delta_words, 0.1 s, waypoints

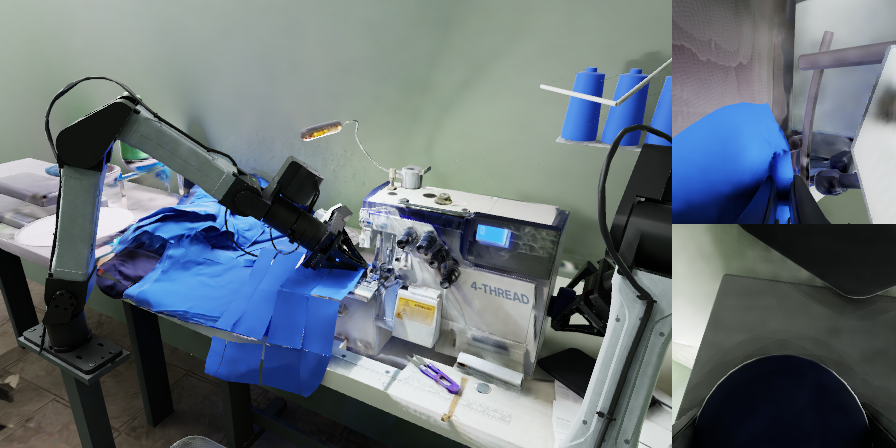R 376 432 659, -53 71 46, -51 18 -84, 72. L 41 405 771, 83 56 -4, 53 -80 -27, 8. Camera 531, 0 39 92, 100 0 0

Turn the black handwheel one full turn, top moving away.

R away 2 tipnear 15 tipleft 10 close 9 L right 6 away 5 tipnear 1 cw 1 close 8
